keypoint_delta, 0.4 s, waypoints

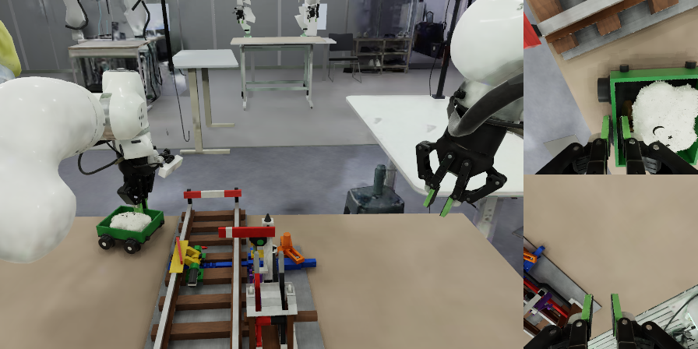R 286 317 549, -18 98 11, 72 21 -66, 19. L -314 500 856, 0 100 -1, -26 -1 -97, 11. Camera 557, 0 43 90, 100 1 0

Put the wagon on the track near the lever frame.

R500500500504501497498499503 L500508500502499505500499497
